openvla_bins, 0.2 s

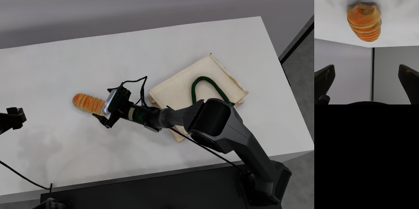R -191 -4 836, -83 -23 51, -43 84 -34, 98. L -400 27 623, -12 -25 96, -98 19 -7, 59. Camera 880, 0 -40 -92

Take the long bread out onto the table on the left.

142 122 96 127 129 128 255 128 128 128 128 128 128 152
